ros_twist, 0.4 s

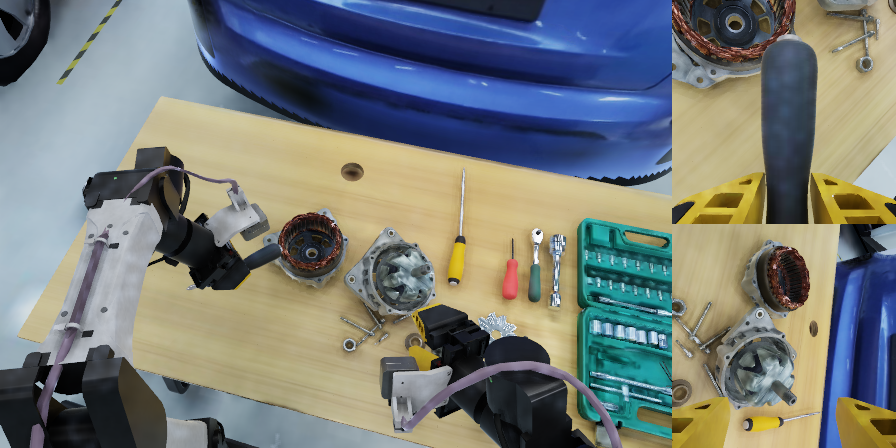R 222 -29 232, 55 63 -55, 60 16 78, 53. L 271 256 176, 16 -43 -89, -63 -73 24, 22. Camera 47 37 824, 46 12 -88, 26 -97 0

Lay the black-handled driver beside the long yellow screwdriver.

right_twist: {linear: {x: 0.000, y: 0.000, z: 0.000}, angular: {x: 0.00, y: 0.00, z: 0.00}}
right_gripper: {position: 0.053}
left_twist: {linear: {x: -0.019, y: -0.103, z: 0.031}, angular: {x: -0.07, y: 0.01, z: -0.42}}
left_gripper: {position: 0.000}
